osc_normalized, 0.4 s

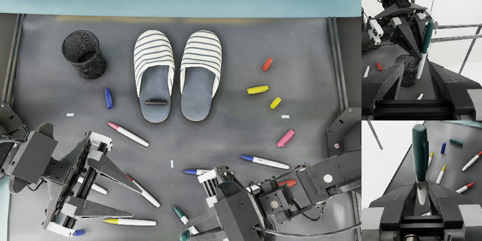R -186 -35 234, -34 78 -52, 92 39 0, 10. L -141 59 286, -32 -94 -15, -95 30 10, 31. Camera -159 -21 784, 28 1 -96, 2 -100 -1

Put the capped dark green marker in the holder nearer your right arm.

[0.042, 0.075, -0.006, 0.067, 0.031, -0.037, 1.00, -0.013, -0.020, 0.002, -0.118, -0.017, -0.016, 0.03]
